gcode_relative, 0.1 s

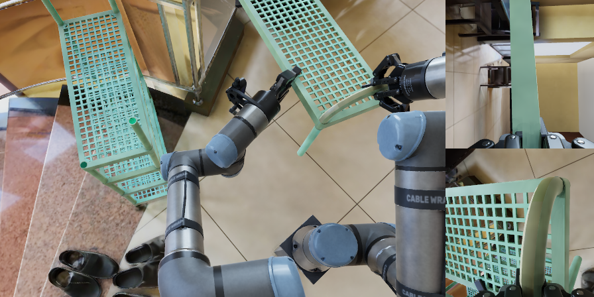R 229 -474 927, 50 2 -87, -82 34 -46, 17. L 399 -420 852, 15 -99 -6, -1 -6 100, 18. Camera 158 38 1580, 26 -22 -94, -65 -76 0

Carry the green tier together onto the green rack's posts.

T1 G91 G1 X1.4 Y2.9 Z4.8 A-0.2 B0.1 C0.0 S0.0
T2 G91 G1 X1.2 Y3.1 Z4.0 A-0.2 B0.0 C0.1 S0.0
